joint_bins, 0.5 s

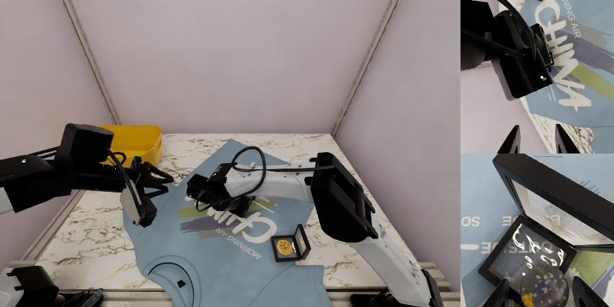R joints 64 140 113 -66 39 97, 300 -38 22, 55 -31 -78, -53 -85 -3, 59. L joints -34 61 44 -22 27 108, 225 162 195, 34 -75 -56, -24 50 -83, 33. Camera -86 -1 561, 77 -1 -64, 0 -100 1

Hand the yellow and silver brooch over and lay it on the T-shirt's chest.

128 128 128 129 128 128 124 128 128 128 128 128 128 86
